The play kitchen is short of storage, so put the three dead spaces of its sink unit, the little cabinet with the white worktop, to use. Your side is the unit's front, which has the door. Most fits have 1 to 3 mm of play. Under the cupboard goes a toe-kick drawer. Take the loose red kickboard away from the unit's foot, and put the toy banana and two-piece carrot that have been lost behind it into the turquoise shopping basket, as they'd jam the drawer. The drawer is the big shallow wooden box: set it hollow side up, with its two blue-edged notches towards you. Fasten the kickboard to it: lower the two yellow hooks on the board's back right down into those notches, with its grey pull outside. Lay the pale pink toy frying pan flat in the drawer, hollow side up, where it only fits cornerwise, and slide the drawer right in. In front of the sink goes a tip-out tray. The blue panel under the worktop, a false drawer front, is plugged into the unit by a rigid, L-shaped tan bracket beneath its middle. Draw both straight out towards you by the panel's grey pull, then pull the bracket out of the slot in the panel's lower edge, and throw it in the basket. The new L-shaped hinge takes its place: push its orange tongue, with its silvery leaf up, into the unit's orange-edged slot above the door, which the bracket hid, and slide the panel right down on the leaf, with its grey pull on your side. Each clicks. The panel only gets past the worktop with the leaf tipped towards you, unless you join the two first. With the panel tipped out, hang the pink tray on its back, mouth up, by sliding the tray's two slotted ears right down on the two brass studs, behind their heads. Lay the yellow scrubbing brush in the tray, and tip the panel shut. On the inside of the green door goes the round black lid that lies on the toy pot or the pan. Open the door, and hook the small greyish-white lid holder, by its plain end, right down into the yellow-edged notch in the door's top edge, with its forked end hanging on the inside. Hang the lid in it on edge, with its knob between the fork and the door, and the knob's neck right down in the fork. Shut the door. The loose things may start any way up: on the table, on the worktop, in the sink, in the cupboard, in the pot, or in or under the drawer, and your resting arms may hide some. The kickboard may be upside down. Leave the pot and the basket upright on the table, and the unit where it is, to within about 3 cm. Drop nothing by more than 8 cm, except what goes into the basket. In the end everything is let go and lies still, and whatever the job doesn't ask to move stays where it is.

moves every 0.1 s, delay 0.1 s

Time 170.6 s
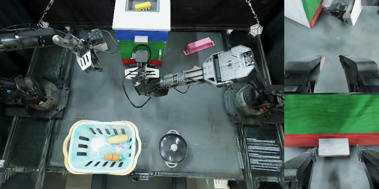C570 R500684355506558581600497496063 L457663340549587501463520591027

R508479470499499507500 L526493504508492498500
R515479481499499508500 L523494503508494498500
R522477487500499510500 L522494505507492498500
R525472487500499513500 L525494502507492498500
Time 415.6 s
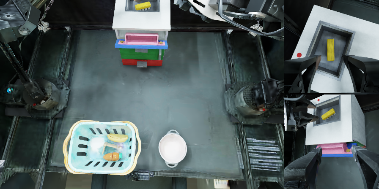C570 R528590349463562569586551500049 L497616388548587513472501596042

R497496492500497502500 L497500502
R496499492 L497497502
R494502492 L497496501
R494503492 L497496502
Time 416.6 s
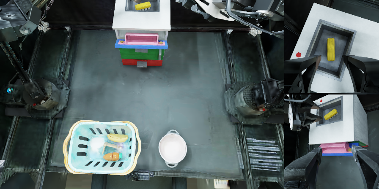C570 R528588348461561569585553501049 L497618388548587512472502596042

R495503495 L498496501
R496502496 L498496500
R497502496 L498496500
R497502496 L498496500
R497502496 L498496500
R497502497 L498496500
R497502497 L498496500
R497502497 L498496500
R497502498 L498496500
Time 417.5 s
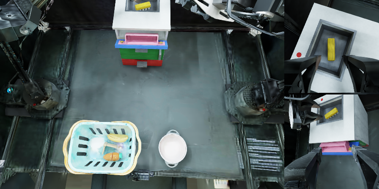C570 R528588347460561569585553502049 L497618389548587512472502596042

R497502498 L499496500
R497502498 L499497500
R497502498 L499497499
R497502498 L499497499
R497502498 L499497499
R497502498 L499497499
R497502498 L499497499
R497502498 L503504500501499500494
R497502498 L507512501501497500494
R497502498 L509517500500497500494
R498502499 L510517498
R499501499 L508513497
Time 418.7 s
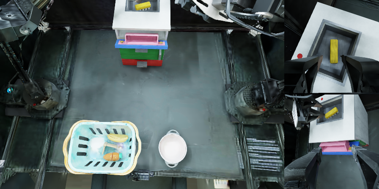C570 R528588347460561569585553502049 L498620390548587515469501595035

R499501499 L508514498499499501500
R498502499 L508515498
R499501499 L508516497
R499501499 L508515497
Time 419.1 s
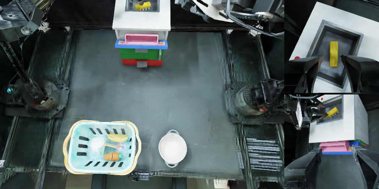C570 R528588347460561569585553502049 L500623391548586516469500595034

R499501499 L507515497
R499501499 L507515498
R499501499 L506515498
R499501499 L505512497
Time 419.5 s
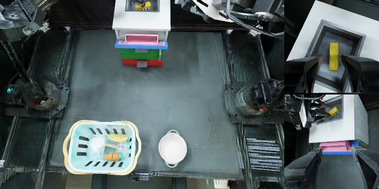C570 R528588347460561569585553502049 L501625391548586516468500595034

R499501499 L504509496
L504508495
L504508495
L503508496
L503507496
L503507497
L503507497
L503506497
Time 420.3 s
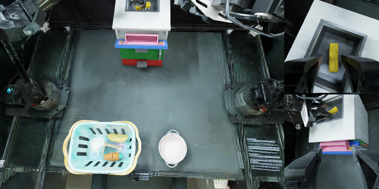C570 R528589347460561568585553502049 L501626391548586515468501595034

L503506497
L503505496
L502505497
L502505497
L503505496
L503505496
L502505497
L502505497
L502505497
L503505496
L502505497
L502505497
L502505496
L502505496
L503504496
L502503497
L502503497
L502503497
L503503497
L502503497
L502503498
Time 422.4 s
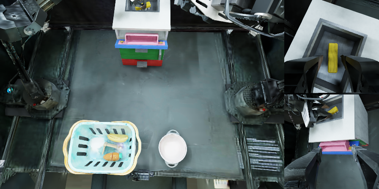C570 R528589347460561568585553502049 L502627391547587515468501595034

L501503499
L501503499
L501502499
L501503498
L501503498
L501503498
L501502499
L501502499
L501502499
L501502499
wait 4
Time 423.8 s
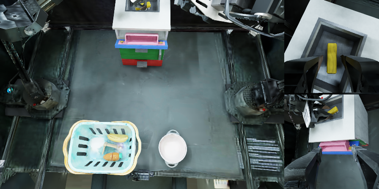C570 R528589347460561568585553502049 L502628390547587515468501595034

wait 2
L500500500500500500466
L500500500500500500466
L499489500500500500481
L497479500500500500482
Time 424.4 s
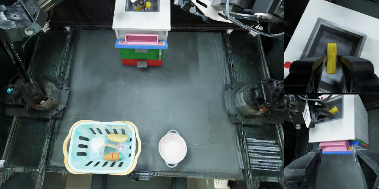C570 R528589347460561568585553502049 L502628390547587514468501595019

L497465498501500499482
L497457497
L496461486506502500490
L496469474510504501490
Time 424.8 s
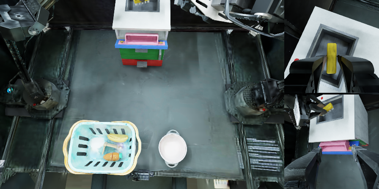C570 R528589347460561568585553502049 L501618389546587515468500595019

L498476473510505500490
L498478467512506499490
L496483466515506500490
L495486469514505500490
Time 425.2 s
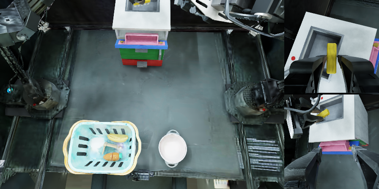C570 R528589347460561568585553502049 L500613380546586522474489596019

L497488464515506500490
L496491464517506501490
L496492472514505500490
L498495469515507501490
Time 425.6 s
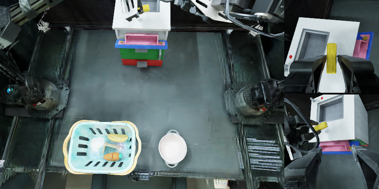C570 R528589347460561568585553502049 L500612367546582534482472594019

L497498469517506502490
L499498476513505501490
L500500472514507501490
L499503472517506501490
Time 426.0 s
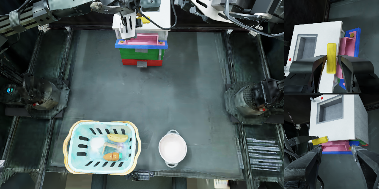C570 R528589347460561568585553502049 L500613356547577543490456589019

L499501478514505501490
L501503474515507501490
L499503477515505501490
L499502479513505501490
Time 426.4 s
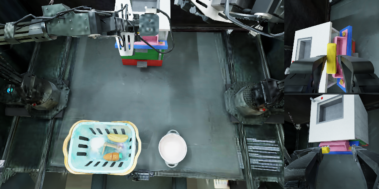C570 R528589347460561568585553502049 L500615348549570552497441581019

L500506486511505501490
L500510496510503500490
L500512499509502500490
L499506500506502499490
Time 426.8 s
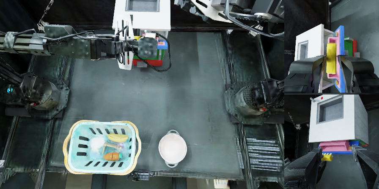C570 R528589347460561568585553502049 L500620343551564558503432573019

L499503503503501499490
L499502507
L499503508
L499503510
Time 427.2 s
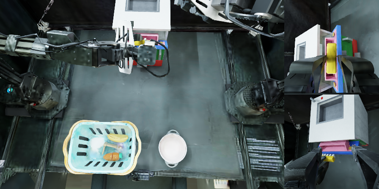C570 R528589347460561568585553502049 L500623342552562558505429571019

L498503511
L498503512
L498503510
L498500508
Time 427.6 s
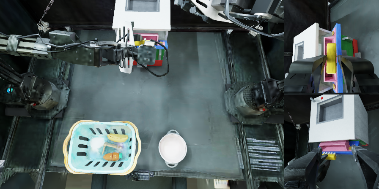C570 R528589347460561568585553502049 L500625344553562558504429571019

L499497507
L498497506
L498497506
L498497506
L499496506
L498496506
L498496506
L498496506
L499497506
L499497506
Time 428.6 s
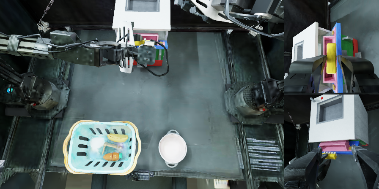C570 R528589347460561568585553502049 L500625344553562559504429571019

L499496505
L499496503
L499496503
L499496503
L499497503
L499496503
L499497503
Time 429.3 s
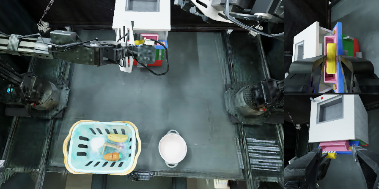C570 R528589347460561568585553502049 L500625345552561559504429570019

L499498503
L499498502
hold
hold
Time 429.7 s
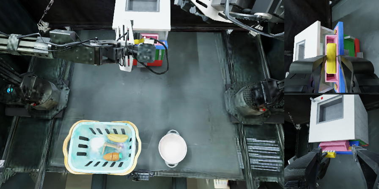C570 R528589347460561568585553502049 L500625345552561560503429570019

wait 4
L501504504
L502507509
L502509510
L501511510
L501513508
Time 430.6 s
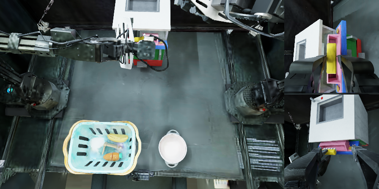C570 R528589347460561568585553502049 L500625348553560560502429570019

L502513507
L502513507
L502513507
L502512504
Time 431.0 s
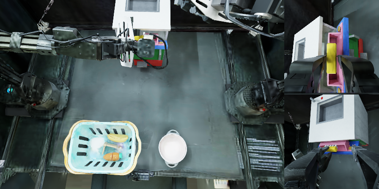C570 R528589347460561568585553502049 L500627351553560560502429570019

L501511503
L500511503500498503514
L501508500500499502509
L501506500500500502506
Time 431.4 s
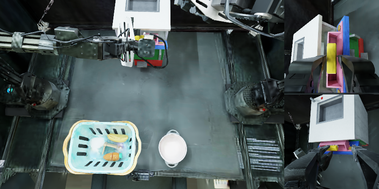C570 R528589347460561568585553502049 L500629352553560560501429570024

L501505499
L502506498
L502506499
L501499492
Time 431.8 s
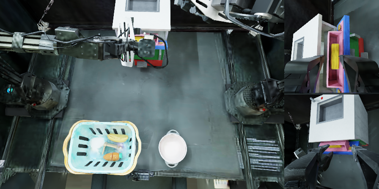C570 R528589347460561568585553502049 L500629352552560560501429570028

L501491484
L502485478
L503481474
L502487481
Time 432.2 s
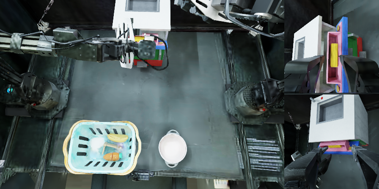C570 R528589347460561568585553502049 L500626349551561561502429570028

L502492490
L502496495
L502496496
L502496496
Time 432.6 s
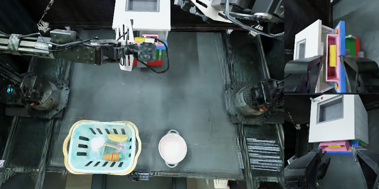C570 R528589347460561568585553502049 L500624346551561561502429570028

L502497496
L502497496
L502497496
L502497496
L502497496
L502497496
L502498496
L501499497
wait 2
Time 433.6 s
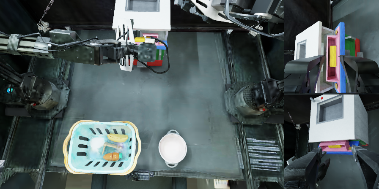C570 R528589347460561568585553502049 L500624345552561560502429570028

hold
L494506497507498501494
L487512495514497503494
L482520492519496506490
L480523492521496506493
L479525494523496506490
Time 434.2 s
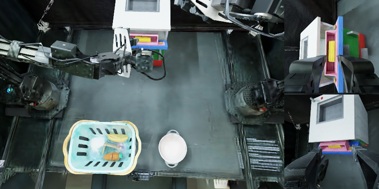C570 R528589347460561568585553502049 L496626344548552571501419558018

L479527495523495507493
L479526494523495508494
L479525495523495508500
L483522500519496506493
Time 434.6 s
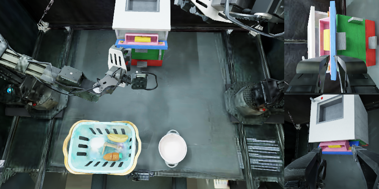C570 R528589347460561568585553502049 L489633342541534585504407536006

L486521505515497505500
L491516513509498503500
L495514518505499503500
L497505522503499502500
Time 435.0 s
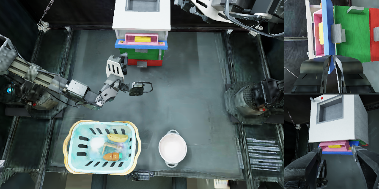C570 R528589347460561568585553502049 L485638343539522590506403522000

L497500523502498502500
L497494520
L497490519
L497488519
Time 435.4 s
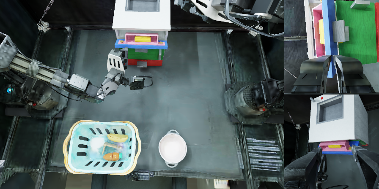C570 R528589347460561568585553502049 L485637348538522590507402521000

L497487523
L497490526501497500500
L496493526501497500500
L496497521501497500500
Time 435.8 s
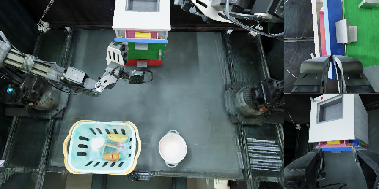C570 R528589347460561568585553502049 L486632352540521589507402520000

L496500519500497501500
L496501516
L497499515
L497499512
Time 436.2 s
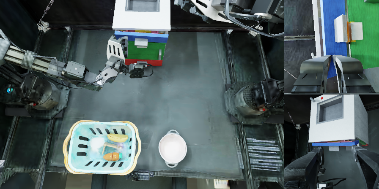C570 R528589347460561568585553502049 L486632357538522590508402521000

L497499512
L498500512
L498500513
L498501511
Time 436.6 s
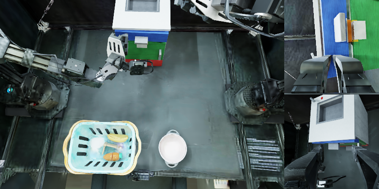C570 R528589347460561568585553502049 L486631359538522590507402521000

L497501508
L497500505
L497501505
L497501505
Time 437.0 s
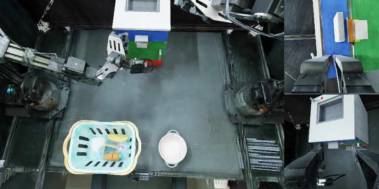C570 R528589347460561568585553502049 L486631360538522590507402521000

L497501505
L497501505
L497501505
L497501505
L497501505
L497501504
L497500504
L497501504
L497501504
L497501504
L497501504
L497501504
L497500504
L494500493501498500514
L492501481501498500506
L486499471500499500509
L485500461499502500505
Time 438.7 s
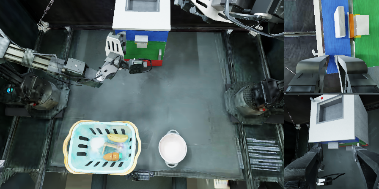C570 R528589347460561568585553502049 L483631360534520592507402519007

L482498459499503499523
L481497463499503499519
L487499474498503500511
L488500477498503500520
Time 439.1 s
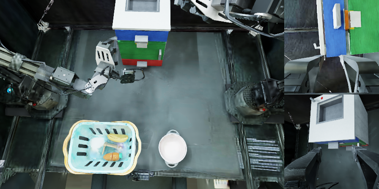C570 R528589347460561568585553502049 L476629350535520592507402519029

L489500478499503500519
L489500476499503501510
L493501479499503501500
L494502482499503501516
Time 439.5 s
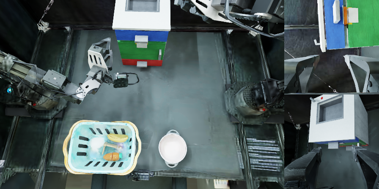C570 R528589347460561568585553502049 L471628346534521592506402520048

L496502484500503501516
L496501484500503501509
L497502484500503501500
L497502484499503500500
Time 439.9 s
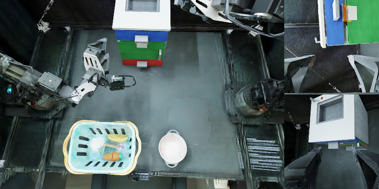C570 R528589347460561568585553502049 L468627343534521592506402520063

L497502484499503501500
L498502485499504501500
L500503488500504501500
L501503490500503501500
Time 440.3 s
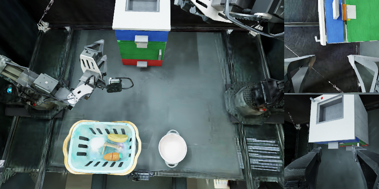C570 R528589347460561568585553502049 L466627341534521592506402520063

L502503490500503501500
L503503490500503501500
L503503490499503500500
L504503490499504501500
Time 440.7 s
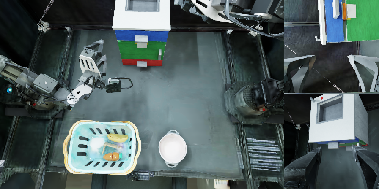C570 R528589347460561568585553502049 L466627341534521592506402520063

L504503490500504501500
L504504490500504501500
L504504490500503501500
L504503490500503501500
L504503490500503501500
L504503490500504501500
L504503490500504501500
L505503490500504501500
L505504490499504501500
L504504490499504501500
L504504490500503501500
L504503490500503500500
L504504490500503501500
L504503490500504501500
L504503490500504501500
L504503490500504501500
L504503490500504501500
L505503490500504501500
L504503492
